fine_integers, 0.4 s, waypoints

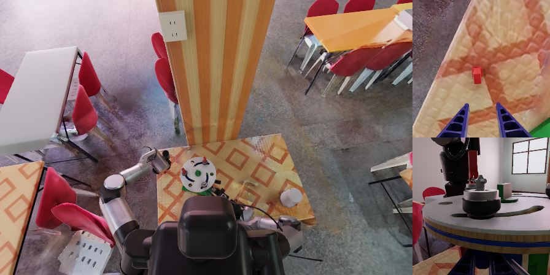R 309 -3 203, 59 79 17, 80 -60 1, 16. L 454 279 112, 21 15 -97, 62 -79 1, 31. Camera 37 -32 1314, 48 2 -88, 0 -100 -2
30914,-325,20257,-14976,-7529,-17872,1573,45438,27936,11216,-28766,-9928,-3848,3051

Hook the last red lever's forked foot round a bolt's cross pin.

30909,-321,20243,-14957,-7519,-17892,0,46518,29543,4531,-28301,-10552,-3717,3054
